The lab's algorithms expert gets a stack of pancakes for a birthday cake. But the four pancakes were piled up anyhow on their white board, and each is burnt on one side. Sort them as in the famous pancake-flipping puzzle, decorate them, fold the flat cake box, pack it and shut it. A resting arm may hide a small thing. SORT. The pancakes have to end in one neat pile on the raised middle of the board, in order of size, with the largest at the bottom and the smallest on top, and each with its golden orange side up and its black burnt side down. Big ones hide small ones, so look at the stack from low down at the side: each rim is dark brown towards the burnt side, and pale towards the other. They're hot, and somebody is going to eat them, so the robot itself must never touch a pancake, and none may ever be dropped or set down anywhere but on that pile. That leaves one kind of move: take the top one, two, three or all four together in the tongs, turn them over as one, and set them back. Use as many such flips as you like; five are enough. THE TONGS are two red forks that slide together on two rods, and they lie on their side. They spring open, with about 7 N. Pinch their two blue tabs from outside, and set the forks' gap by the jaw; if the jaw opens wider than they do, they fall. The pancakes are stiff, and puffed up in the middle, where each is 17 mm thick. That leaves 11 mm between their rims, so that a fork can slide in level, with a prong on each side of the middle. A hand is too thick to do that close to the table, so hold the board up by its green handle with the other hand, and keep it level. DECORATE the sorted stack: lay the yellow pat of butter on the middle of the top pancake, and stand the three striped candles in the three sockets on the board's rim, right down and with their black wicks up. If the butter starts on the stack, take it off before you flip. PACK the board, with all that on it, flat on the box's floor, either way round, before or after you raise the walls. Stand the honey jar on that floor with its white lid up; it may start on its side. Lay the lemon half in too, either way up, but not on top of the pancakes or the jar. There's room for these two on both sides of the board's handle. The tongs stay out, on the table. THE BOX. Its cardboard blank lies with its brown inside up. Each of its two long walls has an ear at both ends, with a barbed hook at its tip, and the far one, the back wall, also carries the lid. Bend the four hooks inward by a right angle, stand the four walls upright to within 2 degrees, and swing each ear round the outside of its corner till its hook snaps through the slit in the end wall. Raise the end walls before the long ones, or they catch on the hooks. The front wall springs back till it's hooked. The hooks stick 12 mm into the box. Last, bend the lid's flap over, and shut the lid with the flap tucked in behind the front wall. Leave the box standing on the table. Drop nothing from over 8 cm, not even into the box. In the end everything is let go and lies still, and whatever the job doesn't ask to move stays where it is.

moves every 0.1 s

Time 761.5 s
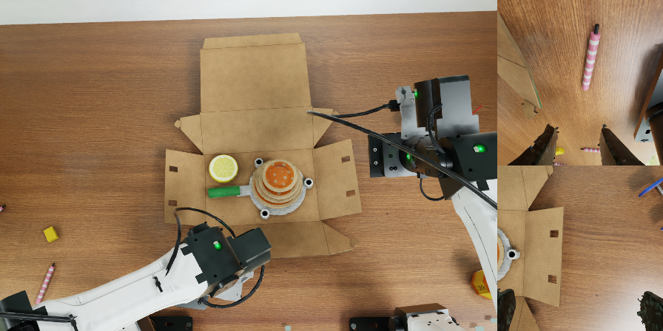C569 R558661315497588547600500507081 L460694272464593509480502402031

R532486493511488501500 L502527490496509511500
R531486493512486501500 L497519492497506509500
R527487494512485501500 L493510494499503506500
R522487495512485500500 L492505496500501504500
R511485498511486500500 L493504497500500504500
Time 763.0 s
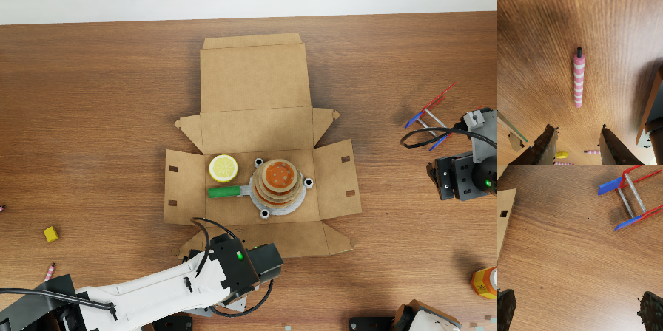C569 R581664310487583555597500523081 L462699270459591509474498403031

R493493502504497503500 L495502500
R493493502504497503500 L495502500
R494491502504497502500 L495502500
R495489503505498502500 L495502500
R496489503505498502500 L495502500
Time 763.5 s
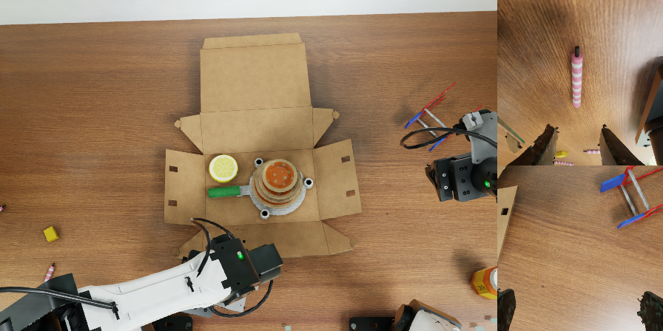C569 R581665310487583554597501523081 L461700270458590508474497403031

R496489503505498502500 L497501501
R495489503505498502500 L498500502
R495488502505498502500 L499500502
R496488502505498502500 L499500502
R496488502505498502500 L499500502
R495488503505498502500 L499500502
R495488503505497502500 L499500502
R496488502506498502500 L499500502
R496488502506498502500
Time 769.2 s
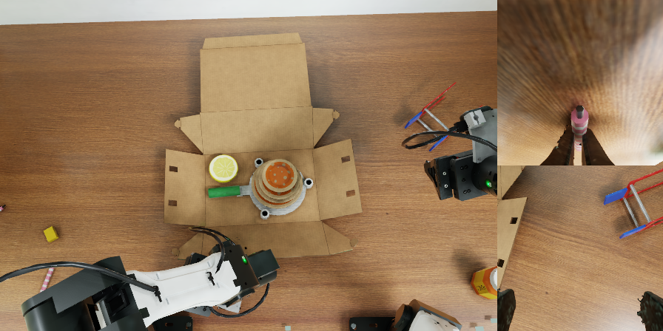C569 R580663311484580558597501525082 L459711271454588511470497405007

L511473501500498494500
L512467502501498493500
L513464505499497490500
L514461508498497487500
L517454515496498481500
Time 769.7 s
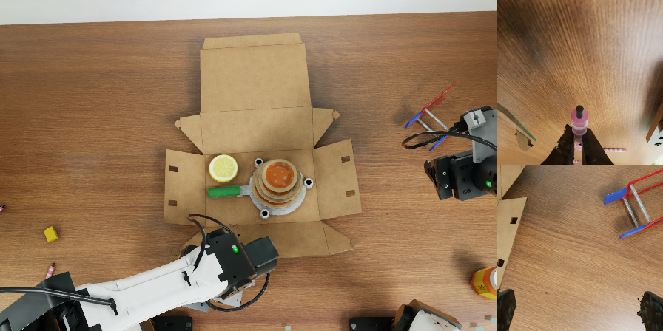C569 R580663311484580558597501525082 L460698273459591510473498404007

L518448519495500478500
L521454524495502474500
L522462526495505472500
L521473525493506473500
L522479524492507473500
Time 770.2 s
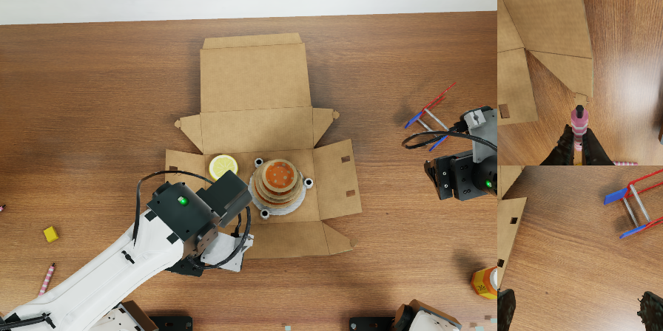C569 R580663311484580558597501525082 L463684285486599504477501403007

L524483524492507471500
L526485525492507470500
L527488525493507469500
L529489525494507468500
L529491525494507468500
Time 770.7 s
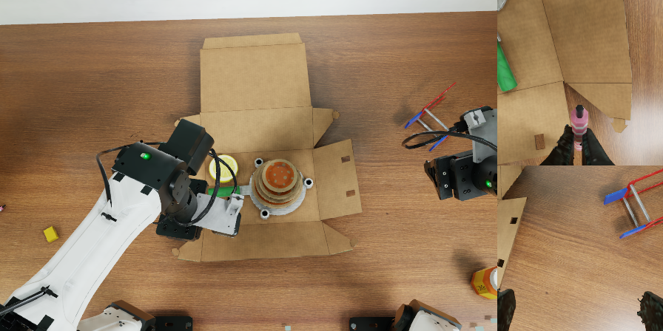C569 R580663311484580558597501525082 L467684297518598495476499403007

L529491526494506467500
L529492527495505467500
L529491529496505466500
L530491529497504466500
L529492531497503465500
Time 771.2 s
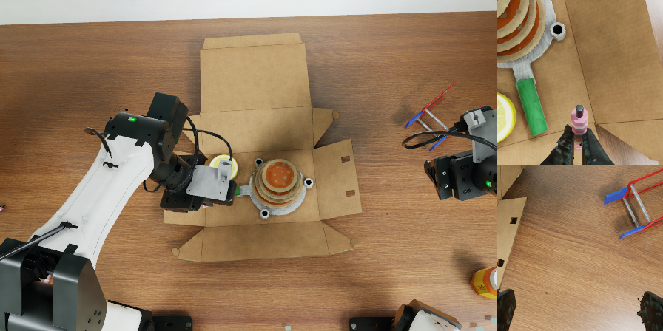C569 R580663311484580558597501525082 L472688308549586485474498403007

L528492531497502465500
L527492532498502465500
L526492531499501466500
L524491530500501469500
L520490526500500473500
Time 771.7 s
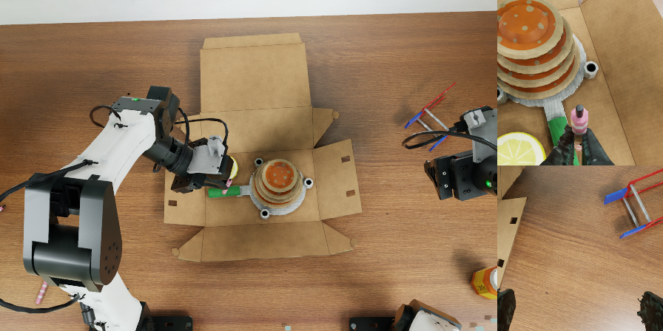C569 R580663311484580557597501525082 L478695318573564478473498404007

L517489523501500476500
L514489520501499479500
L512489519502499482500
L511489517502498484500
L509489516501498485500
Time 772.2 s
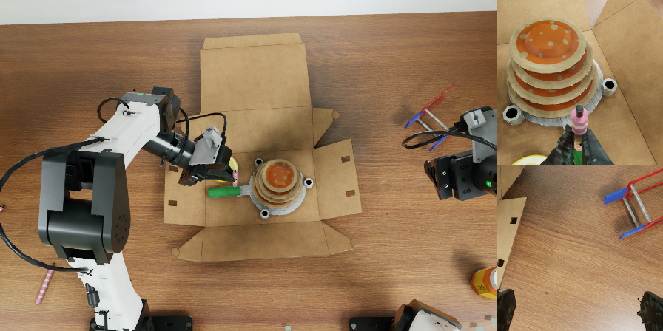C569 R580663311484580557597501525082 L482698322583551477473500404007

L508490516501498486500
L506489514501498488500
L505487511501498491500
L504486507502498493500
L504486504502498495500
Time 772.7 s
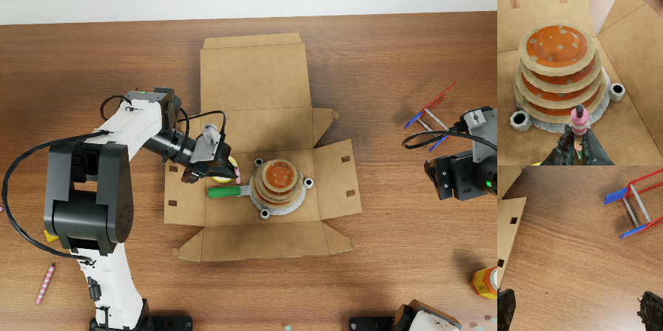C569 R580663311484580558597501525082 L482699324585547476473501404007

L504487504502498495500
L503487504502498495500
L503487503501498495500
L503487503501498495500
L503487503501498495500
L503487504502498495500
L503487504502498495500
L503487503502498495500
L503487503501498495500
L503487503501498495500
L503487503502498495500
L503487504502498495500
L503487503501498495500
L509487511501498496500
L515487519502498497500
L520487527502498497500
L523490527500498498500
L519493519498499498500
L516493516497498498500
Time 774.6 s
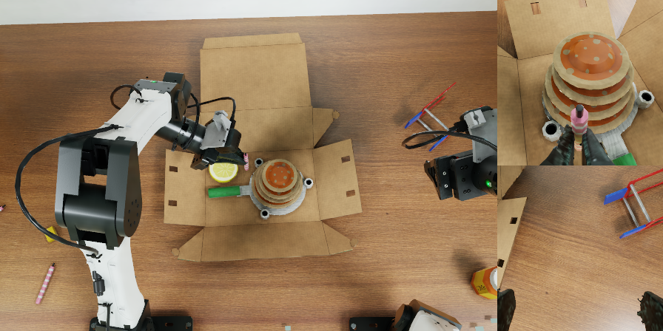C569 R580663311484580558597501525082 L487698331585548478473504404007

L515493516
L515493515499499498500
L514493513
L512493512
L511495510499499498500
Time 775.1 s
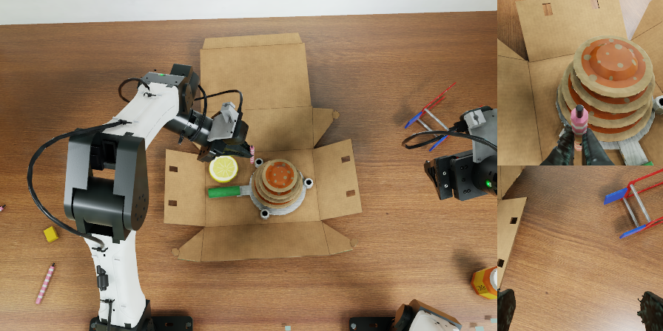C569 R580663311484580558597501525082 L490698335585549478473503404007

L510498509
L510500508
L509499507
L508496506
L508493505
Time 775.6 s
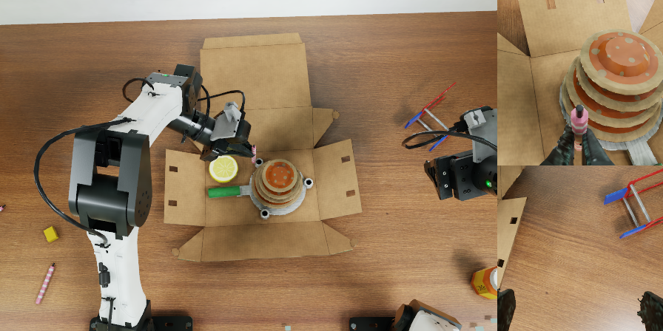C569 R580663311484580558597501525082 L491700336584549478474502404007

L508492505
L507492505
L507492505
L507492505
L507492505
L507492505
L506493503
L505495501
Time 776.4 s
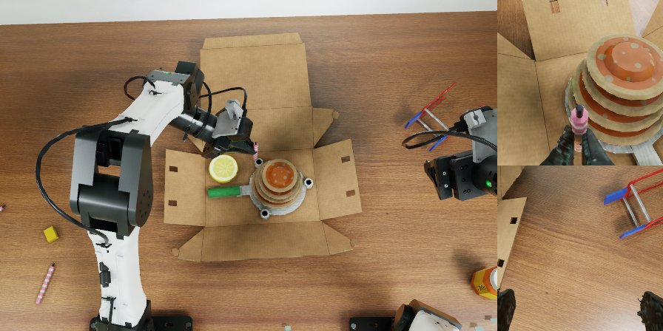C569 R580663311484580558597501525082 L492699338584549479474503404007

L504496500
L503497500
L502497500
L501498501
L501498501
L501498501
L501498500
L501498500
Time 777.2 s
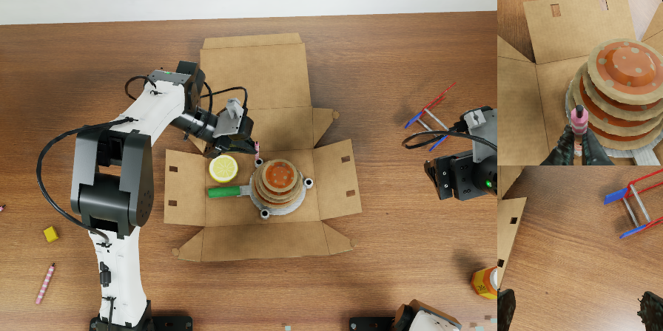C569 R580663311484580558597501525082 L492699338585548479474503403007

L501498500
L501498500
hold
hold
hold
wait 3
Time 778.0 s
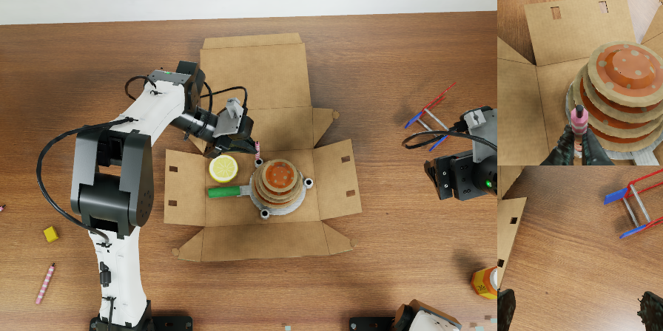C569 R580663311484580558597501525082 L493699338585547479474503403007

hold
L502501500
L504501499
L503501499
L501501498
L500501498
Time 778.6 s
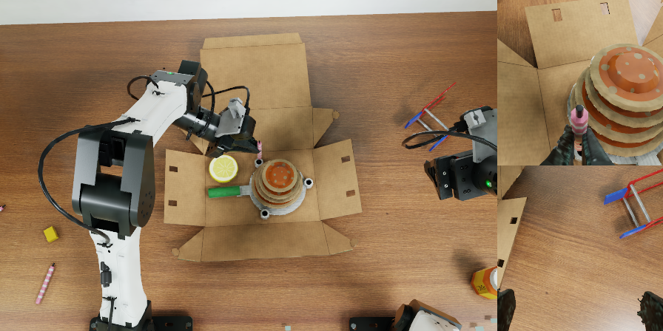C569 R580663311484580558597501525082 L494699338586547479474504403007

L499501498
L499501498
L499501498
L499501498
L499501498
L499501498
L499501498
L499501498
L499501498
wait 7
L500504500500500501500
L500507499498500501500
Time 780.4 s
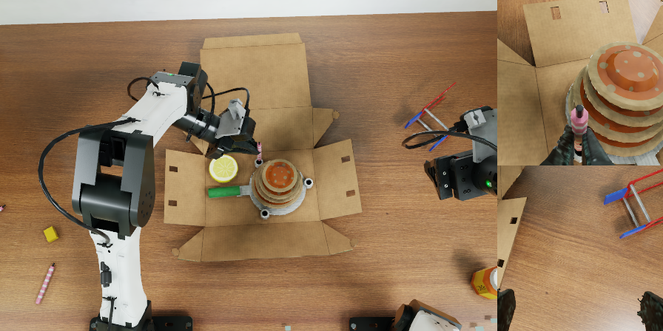C569 R580663311484580558597501525082 L494699337586547479474503403007

L500509498
L500511498497500501500
L499514498496500501500
L499516498495500502500
L500517497495500502500
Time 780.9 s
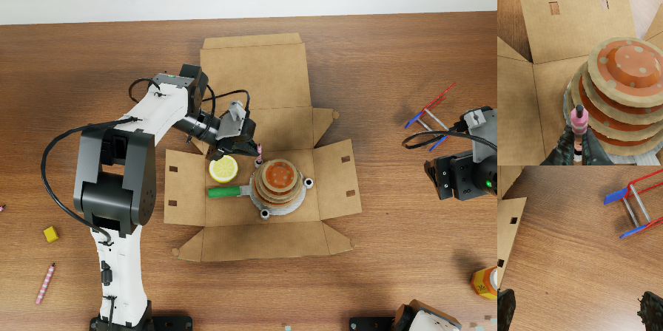C569 R580663311484580558597501525082 L494701337585547478474501403007

L500513498496500501500
L500510498
L500509498
L500509498
L500509499
L500509498
L500508498
L500509498
L500508498
L500508498
L500509498
L500509498
L500509498
L500508498
L500508498
L499508498
L499508498
L500495500502500501500
L500482502505500500500
L500478502507500500500
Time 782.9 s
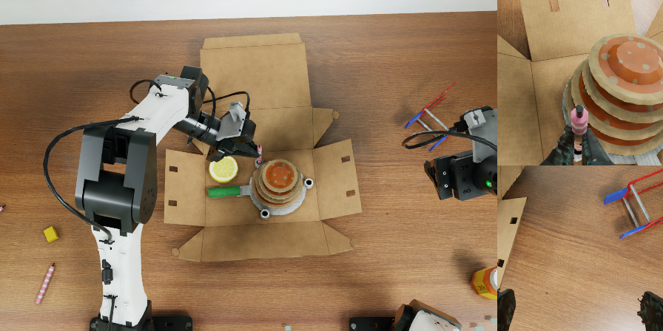C569 R580663311484580558597501525082 L494702337586547478475500403007

L500474503508500499500
L500477503507500500500
L500483502505501500500
L500491501503501500500
L500494502503501500500
L500497502502500501500
L500500502
L500503501500500501500
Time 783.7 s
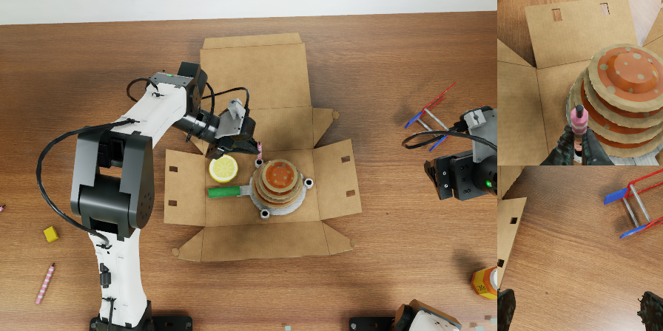C569 R580663311484580558597501525082 L494699337586547479475504403007

L499504500
L499504499
L500503499
L500503500
L500503500
L500502500
L500503500
L499502500
L500502500
L500502500
L499502500
L500503500
L500503500
L499502500
L499502500
L499502500
L499502500
hold
L499502500
hold
L499502501
hold
L499501501
L499501501
L499502501
L499502501
L499502501
L499501501
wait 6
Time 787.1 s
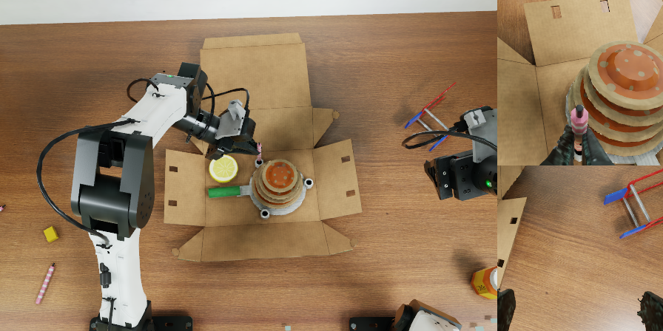C569 R580663311484580558597501525082 L494700337586548479475503403007

hold
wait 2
L500505501499501500500
L500510500498501500500
L500513499498500501500
L500507499
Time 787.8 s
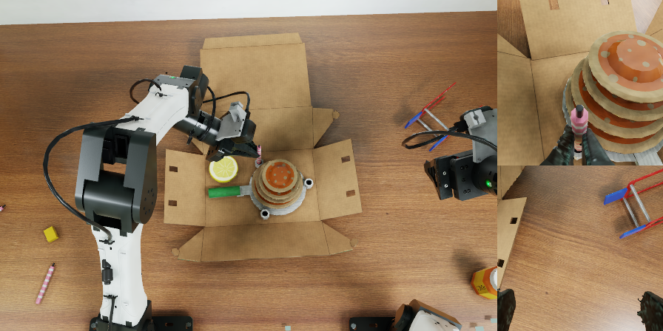C569 R580663311484580558597501525082 L493703337585548478474500403007

L500505499498500500500
L500508498
L500511498497500500500
L500509498
L500507499
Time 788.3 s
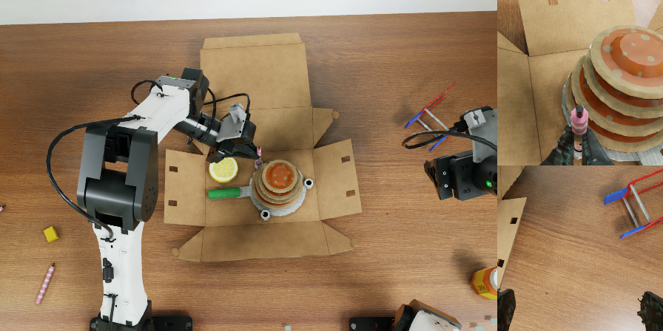C569 R580663311484580558597501525082 L493704337585547477474498403007

L500507499
L500505499
L500503499
L500503499
L500504500
L500504500
L500503500
L500503499
L500503500
L500503499
L500503499
L500504499
L500503499
L500503499
L500503499
L500503499
L500502500
L500500500
L500500500500500500514
L500500500500500500514
L500499500500500500509
hold
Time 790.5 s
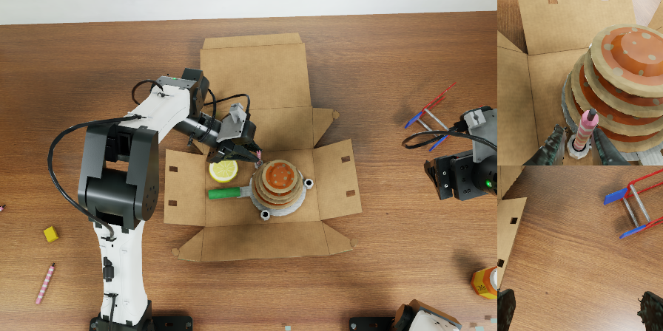C569 R580663311484580558597501525082 L493705337585547476474498403020

hold
hold
L495482506503500500500
L489466510506499499500
L487460512508500499500
L484458512508499499500
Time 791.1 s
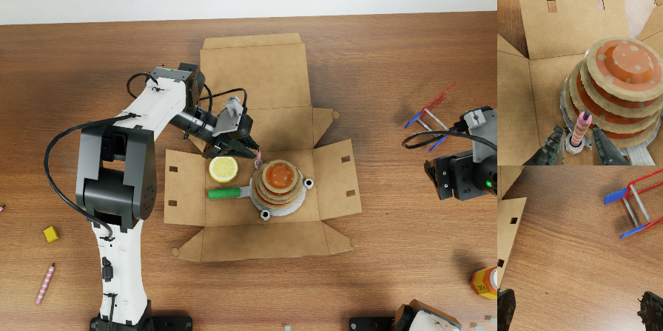C569 R580663311484580558597501525082 L491699337585547475474495404020

L487454510509500499500
L490452507510500499500
L482463498507496503510
L471475489503492508510
L462486481498488513505
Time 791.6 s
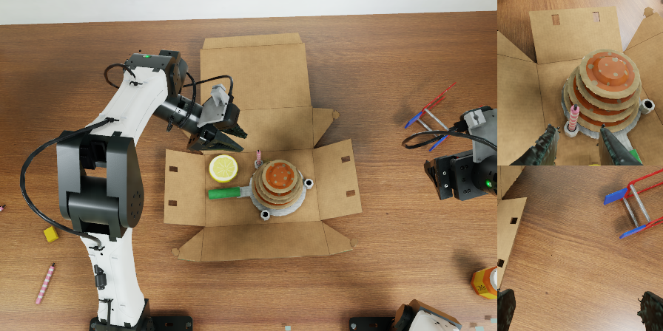C569 R580663311484580558597501525082 L484689336584550479478496403030

L458495479495485516500
L469498484495488513500
L468499483494488514500
L466501480493487515500
L470500483495488513500
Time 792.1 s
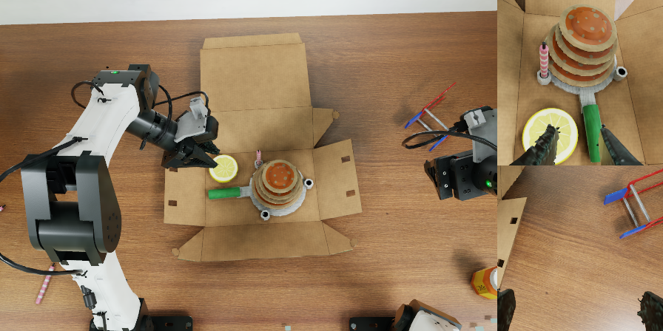C569 R580663311484580558597501525082 L471690328576563485494484402030

L468499483495487514500
L466500479493487515500
L470500482494488513500
L468500482495488514500
L465502477493487515500
